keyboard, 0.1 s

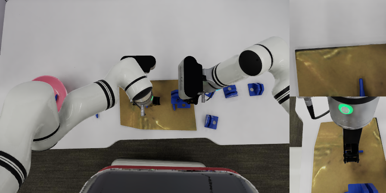R 84 758 171, -36 93 0, 1 0 100, 19. L -33 832 152, 5 100 3, 100 -5 -1, 17. Camera 861, -5 98 21, 100 5 0

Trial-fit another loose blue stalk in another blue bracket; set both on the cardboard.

R> a5 x19 L> a9 r14 s3 q1 x1
